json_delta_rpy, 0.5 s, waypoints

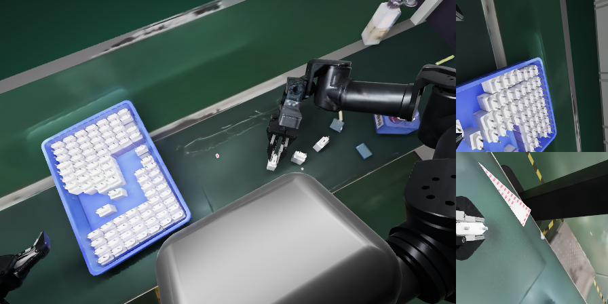R 263 -220 115, -58 50 -65, 66 75 -2, 14. L 345 433 220, 76 -23 -61, -28 -96 1, 107. Camera 129 8 841, 28 -14 -95, -46 -89 0

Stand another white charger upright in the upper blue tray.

{"right": {"position": {"x": 24.5, "y": 113.9, "z": 72.1}, "rotation": {"roll": 0.1, "pitch": -0.9, "yaw": -11.7}, "grip": 0.00}, "left": {"position": {"x": 0.0, "y": -0.1, "z": 0.0}, "rotation": {"roll": 0.1, "pitch": 0.0, "yaw": 0.0}}}
